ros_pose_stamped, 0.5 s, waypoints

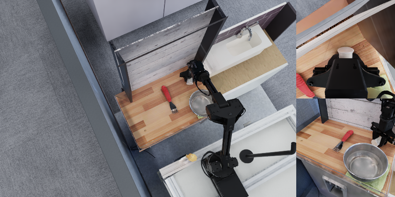R 375 -86 17, 1 -1 -100, -48 -88 0, 25. Camera 120 247 1066, 23 -11 -97, -44 -90 0
pose: {position: {x: 0.3748, y: -0.0856, z: 0.0172}, orientation: {x: 0.969, y: -0.249, z: 0.006, w: 0.002}}
gripper: {position: 0.0249}

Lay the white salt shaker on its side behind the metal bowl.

pose: {position: {x: 0.3750, y: -0.0860, z: 0.0255}, orientation: {x: 0.969, y: -0.249, z: 0.007, w: 0.002}}
gripper: {position: 0.0415}
